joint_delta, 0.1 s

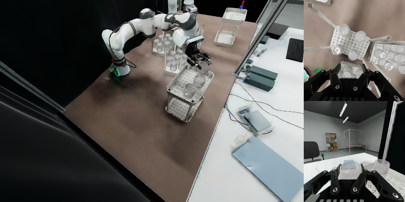R joints -110 -83 85 -86 -148 199 -129, 761 -486 352, 85 -52 -12, -52 -85 0, 68. L joints 19 11 -70 -122 12 124 -76, 359 113 239, -1 -1 -100, 32 -95 1, 79. Camera 854 -1148 861, -37 44 -82, 83 56 -7

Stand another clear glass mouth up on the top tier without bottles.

R506465504490512492525460 L448544553478564543452501
